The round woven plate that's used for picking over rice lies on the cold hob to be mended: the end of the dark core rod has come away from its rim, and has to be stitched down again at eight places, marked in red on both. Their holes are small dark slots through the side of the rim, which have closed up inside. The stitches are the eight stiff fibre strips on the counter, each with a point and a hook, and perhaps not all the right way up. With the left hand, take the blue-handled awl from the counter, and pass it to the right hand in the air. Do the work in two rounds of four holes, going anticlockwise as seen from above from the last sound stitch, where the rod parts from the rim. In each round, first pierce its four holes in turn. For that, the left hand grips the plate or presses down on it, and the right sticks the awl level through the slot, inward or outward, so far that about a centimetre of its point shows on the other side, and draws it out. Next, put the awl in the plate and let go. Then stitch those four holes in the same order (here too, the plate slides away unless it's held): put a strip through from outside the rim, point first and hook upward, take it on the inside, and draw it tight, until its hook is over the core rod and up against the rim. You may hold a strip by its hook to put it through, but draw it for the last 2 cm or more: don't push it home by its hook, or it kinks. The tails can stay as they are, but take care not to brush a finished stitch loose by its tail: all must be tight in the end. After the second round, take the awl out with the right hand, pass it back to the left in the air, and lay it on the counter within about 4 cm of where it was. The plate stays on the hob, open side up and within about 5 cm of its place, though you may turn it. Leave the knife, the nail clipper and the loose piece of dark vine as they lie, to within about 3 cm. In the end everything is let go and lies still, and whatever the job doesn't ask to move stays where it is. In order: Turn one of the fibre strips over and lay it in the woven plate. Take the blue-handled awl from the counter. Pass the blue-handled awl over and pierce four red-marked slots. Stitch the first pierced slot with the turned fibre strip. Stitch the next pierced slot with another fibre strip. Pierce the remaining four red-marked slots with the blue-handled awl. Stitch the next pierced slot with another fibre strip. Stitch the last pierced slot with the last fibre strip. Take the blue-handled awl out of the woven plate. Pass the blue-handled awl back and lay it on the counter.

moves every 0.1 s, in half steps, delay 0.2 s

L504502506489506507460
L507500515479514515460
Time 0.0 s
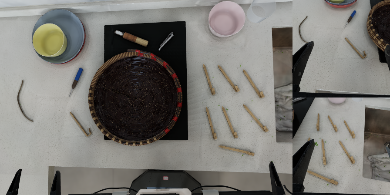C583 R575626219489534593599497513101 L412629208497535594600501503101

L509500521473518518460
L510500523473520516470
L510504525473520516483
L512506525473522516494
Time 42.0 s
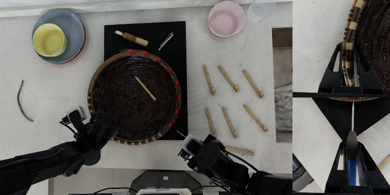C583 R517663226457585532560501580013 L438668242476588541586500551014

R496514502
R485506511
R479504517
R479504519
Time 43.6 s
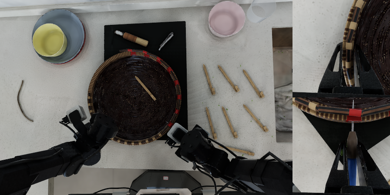C583 R510667232460586531561500579013 L438668242476588541586500551014

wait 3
R519502485
R538502471
R552502474498496500490
R555498488500490500490
R550494526502480500490
R546492557502474500490
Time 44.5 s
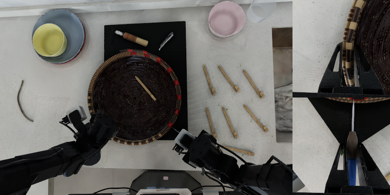C583 R519668227458587525553501585013 L438668242476588541586500550014

R532492556504488500490
R528492562504488502490
R526494558502476500490
R528496562502486498490
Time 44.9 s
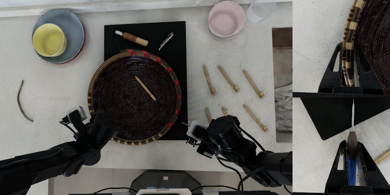C583 R523668234453586518538502592013 L438668242476588541586500550014

R507494539
R493496518
R479498511
R473500508
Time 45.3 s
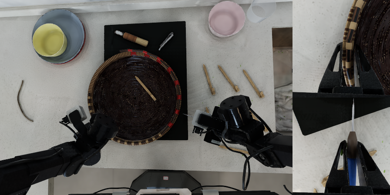C583 R526667242452586516533500594013 L438668242476588541586500550014

R473500508
R478500506
R481500507
R488500505
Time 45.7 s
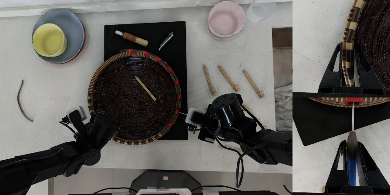C583 R522667244453587516533500594013 L438668242476588541586500550014

R488500505
R486500505
R483498507
R483498507
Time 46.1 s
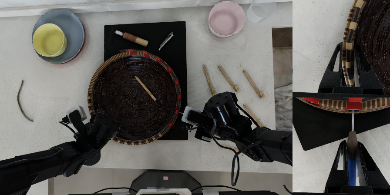C583 R520667244453587516533500594013 L438668241476588541586500551014

R490498505
R496500502
hold
hold
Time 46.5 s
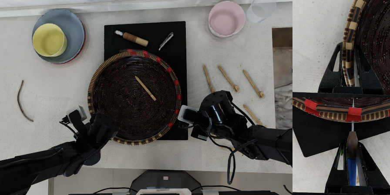C583 R517667245453586516533500594013 L438668241476588541586500551014

hold
R522500494
R545500485
R557498490500496500490
R556496504500492500490
R541494539502482500490
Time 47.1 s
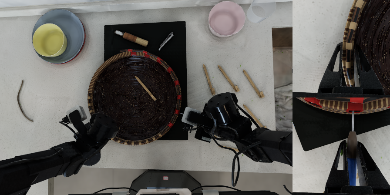C583 R523668243452586515531501595013 L438668241476588541586500550014

R532496564502472500490
R516496561502484500490
R514504559500484498490
R510506553498474498490
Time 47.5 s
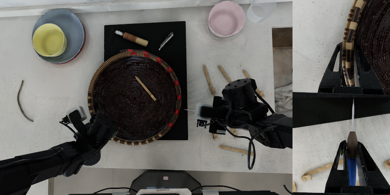C583 R529666252450586510516499599013 L438668241476588541586500550014

R508504555498482500490
R500504530498494500490
R489506507
R480504501
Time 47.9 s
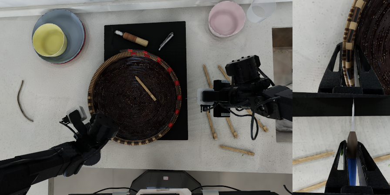C583 R529666260449586502503499600013 L438668241476588541586500550014

R472500500
R472500500
R476500500
R480500501
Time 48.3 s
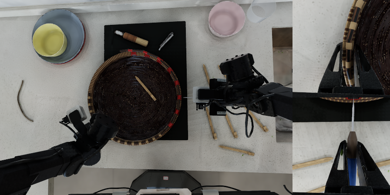C583 R525667259449586501503501600013 L438668241476588541586500550014

R486500501
R486500501
R484500499
R482498501
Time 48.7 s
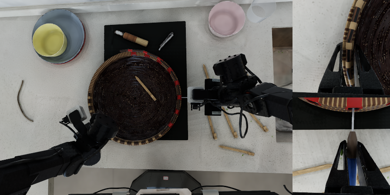C583 R523667260450587501503500600013 L438668241476588541586500550014

R482498501
R490500499
R496500500
hold
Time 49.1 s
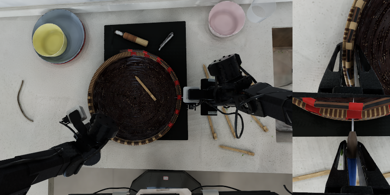C583 R520667260449586501503500600013 L438668241476588541586500550014

hold
R524500500
R548500499
R556500508500496498490
R553498520500492498490
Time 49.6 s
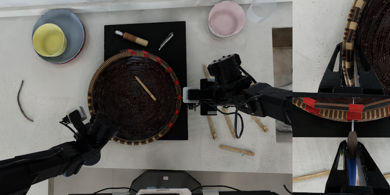C583 R524668259449586500500500600013 L438668241476588541586500550014

R527496548500480500490
R509498573500472500490
R498504558500482500490
R494512552498482498490
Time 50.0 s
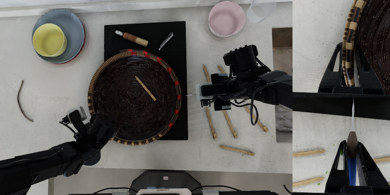C583 R528666268449586494486498599013 L438668241476588541586500550014

R493510550496474498490
R490508553498480500490
R490514525498492500490
R488514501
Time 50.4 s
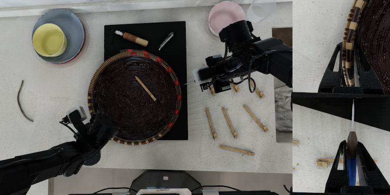C583 R526666277451586487472498596013 L438668241476588541586500550014

R481506491
R475500490
R473498490
R478498492
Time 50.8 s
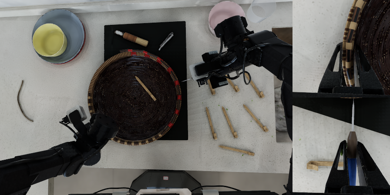C583 R523668276452586486472500596013 L438668241476588541586500550014

R482498495
R490496495
R488498495
R486498495
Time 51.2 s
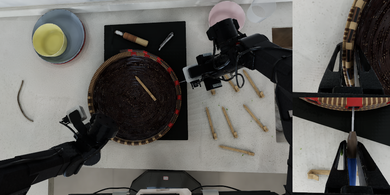C583 R521668275452587486472500596013 L438668241476588541586500550014

R480498493
R482498495
R490498495
hold
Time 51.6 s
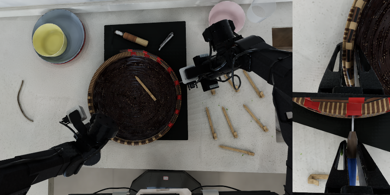C583 R518667275451586486472500596013 L438668241476588541586500551014

hold
hold
R524500508
R547500515
R557486518
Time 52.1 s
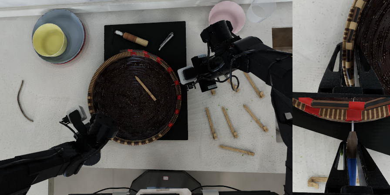C583 R518667275451586486471499596013 L438668241476588541586500551014

R557472518
R527434512
R505402510502504500490
R470416504504512502490
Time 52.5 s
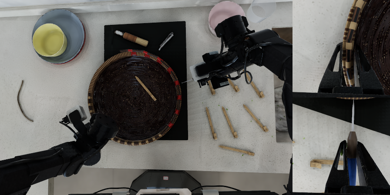C583 R527664276452586484472502596013 L438668241476588541586500550014

R440448494506518502490
R439476484504514502490
R437488480502512500490
R433492483504516500490
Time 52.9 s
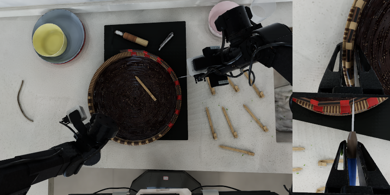C583 R519653275450586489482502598013 L438668241476588541586500550014

R423492481504518502490
R449492484502510502490
R451494487502510502490
R441496488502518500490
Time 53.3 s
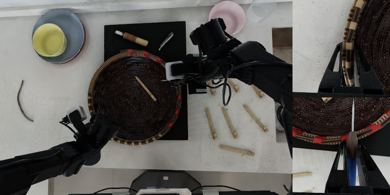C583 R506652272450586496495502600013 L438668241476588541586500550014

R427498481504518500490
R447498482502508502490
R451500485500510502490
R441504486500518500490
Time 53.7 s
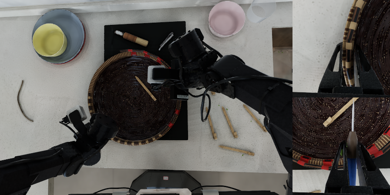C583 R495652269450586503506501600013 L438668241476588541586500550014

R425504481502518500490
R443502482502508502490
R447502486502510502490
R439502488500518500490
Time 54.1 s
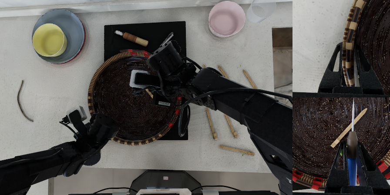C583 R484652266450586507515501599013 L438668241476588541586500550014

R425502485500520500490
R443504482500508500490
R451524483500506500490
R447538486500514500490
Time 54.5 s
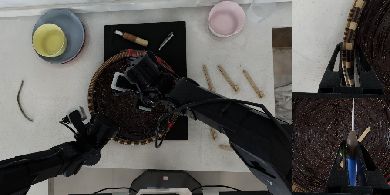C583 R473651264451586514528500596013 L438668241476588541586500550014

R455536489500512500490
R469552488
R484570497
R490580501
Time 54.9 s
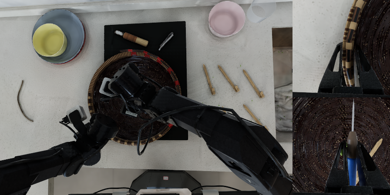C583 R466658262452586517534501594013 L438668241476588541586500550014

R500580500
R502570500
R502542500
R502522502
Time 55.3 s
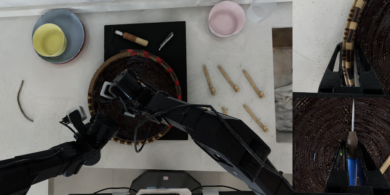C583 R464670262452586517535501594013 L438668241476588541586500550014

R502506502500502500519
R502500504500502500519
R502500504500500500515
R502500504
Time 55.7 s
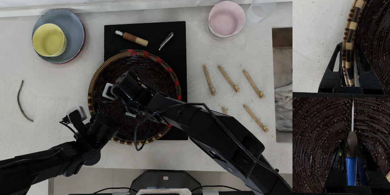C583 R464673261453586517535501594030 L438668241476588541586500550014

R502498504
R502498504
hold
R500456502
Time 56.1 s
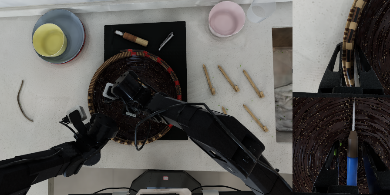C583 R464673262453586517535501594031 L438668241476588541586500550014

R500412500
R516420503500514498495
R532448502498524494495
R551482491493526487500
R555496486489526485500
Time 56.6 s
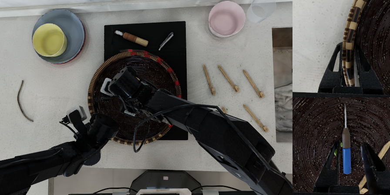C583 R469662263458589520546501589027 L438668241476588541586500550014

R555494490491528487500
R553488494493528487500
R534490494495516492500
R528492494496512494500
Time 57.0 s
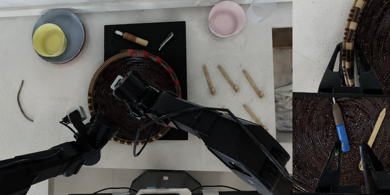C583 R479662260470593521562502579026 L438668241476588541586500550014

R530496494494516494500
R532496494495516492500
R522494498496510494500
R518500497498508496500
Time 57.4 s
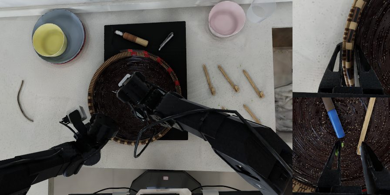C583 R483662259476595520569502573026 L438668241476588541586500550014

R516504497498508496500
R518506497498508496500
R516504499498508496500
R516506499496508496500
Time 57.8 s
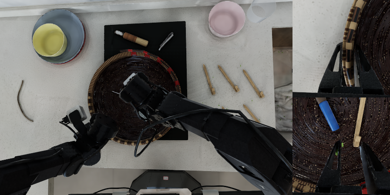C583 R486662259479596520572501569026 L438668241476588541586500550014

R514504499498506496500
R510504499
R504502498
R502500498
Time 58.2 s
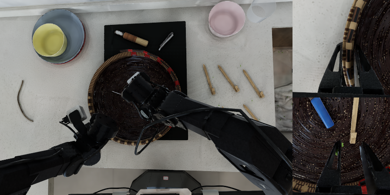C583 R488663259482596519575501566026 L438668241476588541586500550014

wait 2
R502526500500504500500
R502554502
R504558500
R506554494496502496500
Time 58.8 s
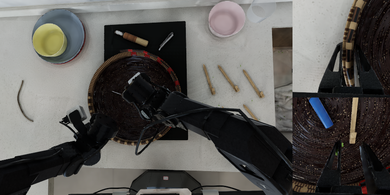C583 R488666260481596521577501564026 L438668241476588541586500550014

R502532494
R500518498
R500510498500500500473
R500506498500500500473
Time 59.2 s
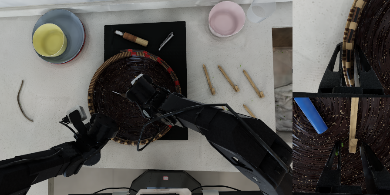C583 R489672259483597520577500564026 L438668241476588541586500550014

R500504498498498500486
R500504498498498500493
R500504500500500500493
R500504498500500500493
